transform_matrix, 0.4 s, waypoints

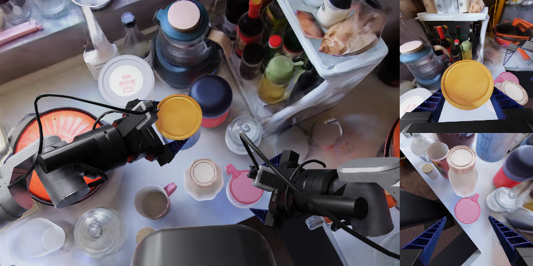R 248 -166 141, 20 55 -81, 94 -35 0, 103. L 395 10 217, 44 -78 -44, -87 -48 -1, 85. Camera 132 -24 1060, 27 -2 -96, -6 -100 0
right matrix: 0.281 0.939 0.200 0.248 0.763 -0.345 0.547 -0.166 0.582 -0.001 -0.813 0.141; gripper: 0.103
left matrix: 0.207 -0.875 0.438 0.395 -0.387 -0.484 -0.785 0.010 0.898 -0.007 -0.439 0.217; gripper: 0.085

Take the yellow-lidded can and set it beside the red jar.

right matrix: 0.279 0.939 0.201 0.248 0.766 -0.344 0.542 -0.168 0.578 0.003 -0.816 0.140
left matrix: 0.294 -0.736 0.610 0.417 -0.324 -0.677 -0.661 0.034 0.899 -0.003 -0.438 0.128; gripper: 0.074
